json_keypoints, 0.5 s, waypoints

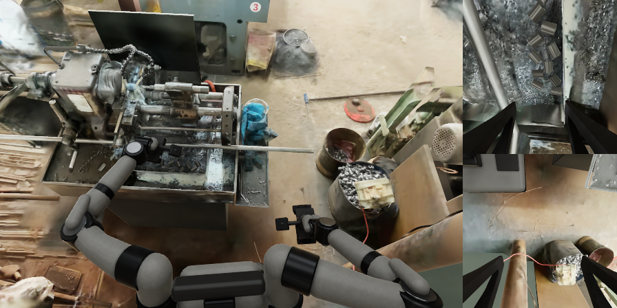R 216 -292 144, 12 7 -99, 99 0 12, 89. L 534 241 184, 17 -1 -99, -96 24 -17, 55. Camera -38 -24 1223, 47 -3 -88, -6 -100 0
{"right": {"points": [201.0, -300.4, 262.9, 161.9, -292.0, 137.4, 269.9, -292.1, 150.9]}, "left": {"points": [513.9, 242.6, 302.3, 498.2, 249.8, 177.8, 570.1, 232.0, 190.3]}}

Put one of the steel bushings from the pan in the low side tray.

{"right": {"points": [201.0, -300.5, 262.8, 162.0, -292.2, 137.2, 269.9, -292.2, 150.8]}, "left": {"points": [516.5, 197.8, 270.9, 518.8, 224.1, 151.0, 554.3, 185.7, 154.7]}}
